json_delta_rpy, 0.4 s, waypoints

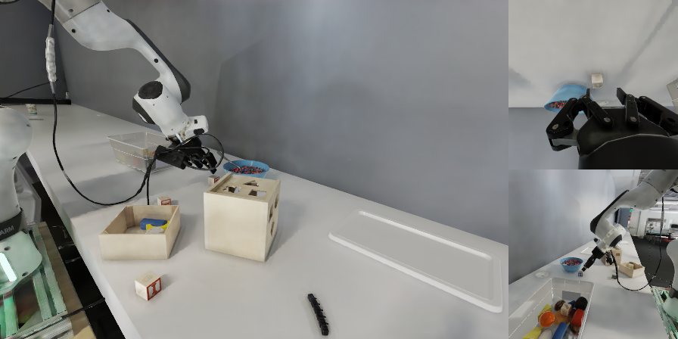R 558 -29 66, 60 13 -79, -18 98 3, 64. Camera 59 -748 357, 68 66 -32, 70 -71 4

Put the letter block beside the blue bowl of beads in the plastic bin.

{"arm": {"position": {"x": -4.2, "y": -13.1, "z": -6.3}, "rotation": {"roll": -1.7, "pitch": 0.1, "yaw": -0.1}}}
